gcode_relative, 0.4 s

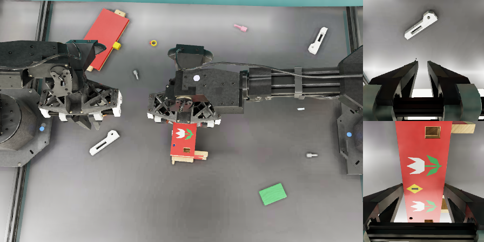R 13 20 97, -1 1 -100, -6 -100 -1, 53. L -12 223 137, -26 -2 -96, 4 -100 1, 12. Camera -173 14 812, 25 2 -97, 3 -100 -1

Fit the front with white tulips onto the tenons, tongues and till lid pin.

T1 G91 G1 X-0.1 Y-0.1 Z-5.7 A0.0 B0.0 C0.0 S12.7
T2 G91 G1 X0.0 Y0.0 Z0.0 A0.0 B0.0 C0.0 S12.9
